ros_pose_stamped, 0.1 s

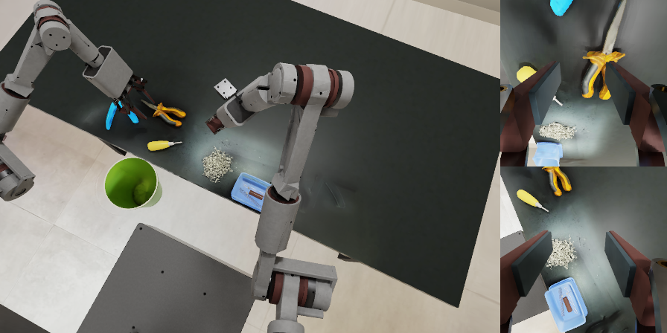R 551 -19 229, 16 39 -90, 92 -40 -1, 50. L 538 238 68, 0 -28 -96, 100 9 -2, 42. Camera 310 -190 831, 25 12 -96, 42 -91 0
right_pose: {position: {x: 0.5509, y: -0.0188, z: 0.2295}, orientation: {x: -0.816, y: -0.535, z: -0.180, w: 0.124}}
right_gripper: {position: 0.0503}
left_pose: {position: {x: 0.5379, y: 0.2375, z: 0.0678}, orientation: {x: 0.668, y: 0.730, z: -0.105, w: 0.098}}
left_gripper: {position: 0.0425}

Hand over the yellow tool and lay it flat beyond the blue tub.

right_pose: {position: {x: 0.5506, y: -0.0190, z: 0.2295}, orientation: {x: -0.816, y: -0.535, z: -0.180, w: 0.124}}
right_gripper: {position: 0.0520}
left_pose: {position: {x: 0.4981, y: 0.2075, z: 0.0508}, orientation: {x: 0.593, y: 0.795, z: -0.080, w: 0.097}}
left_gripper: {position: 0.0443}
